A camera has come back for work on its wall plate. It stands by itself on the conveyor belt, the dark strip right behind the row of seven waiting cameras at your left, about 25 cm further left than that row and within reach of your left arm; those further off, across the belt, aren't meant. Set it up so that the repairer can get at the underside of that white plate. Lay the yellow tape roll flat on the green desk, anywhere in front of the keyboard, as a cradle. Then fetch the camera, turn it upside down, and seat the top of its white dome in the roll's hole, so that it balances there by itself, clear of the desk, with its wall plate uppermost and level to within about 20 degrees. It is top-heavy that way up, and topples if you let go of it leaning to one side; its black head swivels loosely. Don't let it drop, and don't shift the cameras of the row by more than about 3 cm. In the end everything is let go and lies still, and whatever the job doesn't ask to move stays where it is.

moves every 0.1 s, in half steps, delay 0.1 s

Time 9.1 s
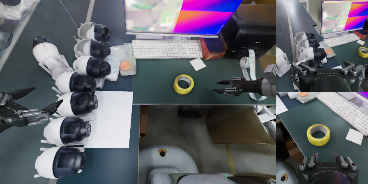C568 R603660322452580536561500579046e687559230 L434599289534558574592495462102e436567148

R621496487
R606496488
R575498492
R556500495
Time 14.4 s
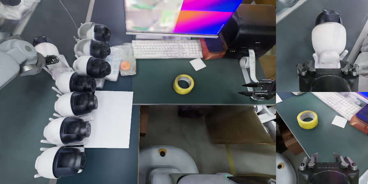C568 R624659319454581537562499579046e689553219 L384659350473585545585500553082e409546238

L495502507
L495502503
L497502504
L497506504
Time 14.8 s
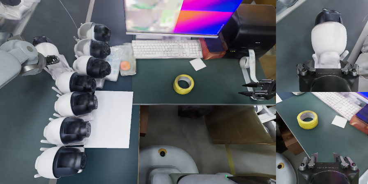C568 R624659319454581537562499579046e689553219 L383659351472585545585500552082e409545241

L497508506
L497508506
L495508503
L495508503
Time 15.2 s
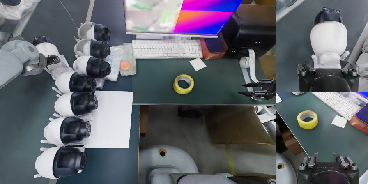C568 R624659319454581537562499579046e689553219 L383661352472585545585500552082e410545243

L495508503e507490516
L497508504e507488518
L495504505
L495504507
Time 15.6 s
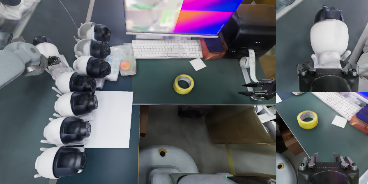C568 R624659319454581537562499579046e689553219 L383663352472585545585500552082e411544245

L495506505
L495506503
L495508503
L497508506
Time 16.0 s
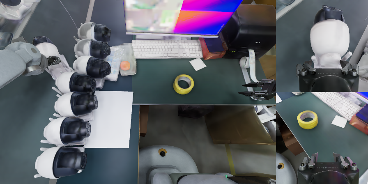C568 R624659319454581537562499579046e689553219 L382664354472585545585500552082e412544247

L497508504
L497504504
L497504504e508492514
L497506504e507492516
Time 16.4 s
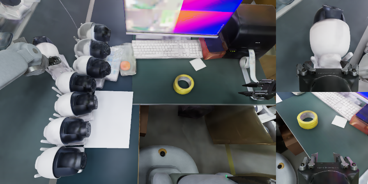C568 R624659319454581537562499579046e689553219 L382666354473585545585500553082e413545249

L495504505
L495500505
hold
hold
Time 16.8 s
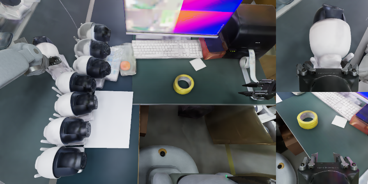C568 R624659319454581537562499579046e689553219 L381666355472585545585500553082e413544251

hold
hold
L500500500500500500460
L500500500500500500460
L498500498500500502460
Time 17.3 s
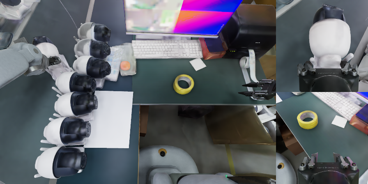C568 R624659319454581537562499579046e689553219 L381666355472585545585500552078e413544251

L498500498500500502460
L498500498500500500460
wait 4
L484498489500496500490
L468496477500490500490
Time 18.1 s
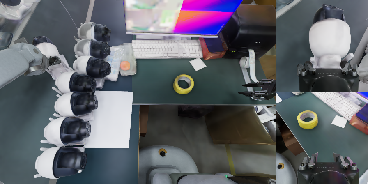C568 R624659319454581537562499579046e689553219 L381666354472585545585500553078e413544249

L444492461500480502490
L430490450500474502490
L442490432502468500490
L458488421504464501490
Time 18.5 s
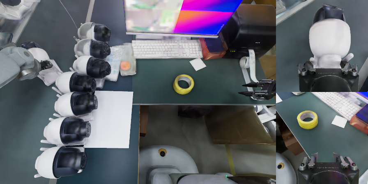C568 R624659319454581537562499579046e689553219 L368665342463585538574502567078e410544242

L489494410502462498490
L511492414503462496490
L517494412505464497490
L516494409504462499490
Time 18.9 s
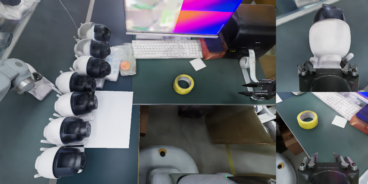C568 R624659319454581537562499579046e689553219 L364665320453585526551502586078e406545228

L518496408502462498490
L517494412504462499490
L516494409504462499490
L514496407502462498490
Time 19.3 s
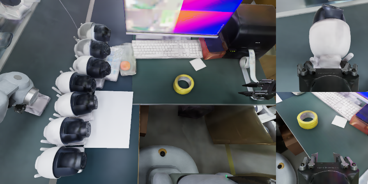C568 R624659319454581537562499579046e689553219 L365665297448584511523502597078e405548214

L512496417504464499490
L511496425504468499490
L510500441502478498490
L510502459502484498490
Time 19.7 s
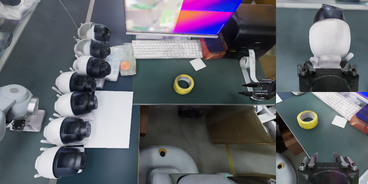C568 R624659319454581537562499579046e689553219 L367666278447585499500502600078e405551203

L507500475504490501490
L504500480502492500490
L502498492
hold
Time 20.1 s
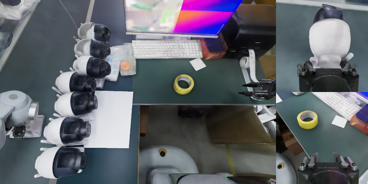C568 R624659319454581537562499579046e689553219 L367666274447585497495501600078e406552200

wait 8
L500502502
L500504502
L500504502500502500514
L500502500500502500505
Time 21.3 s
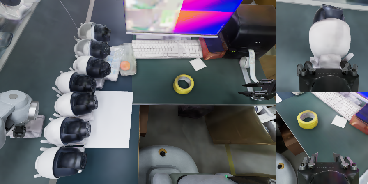C568 R624659319454581537562499579046e689553219 L368666274447585497494500600082e406552200

hold
hold
hold
hold
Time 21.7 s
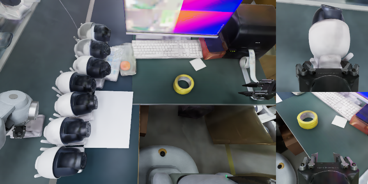C568 R624659319454581537562499579046e689553219 L368666274447585497495500600083e406552199

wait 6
L508486500
L518470501
L534450505
L544436506
L540440492502516500500
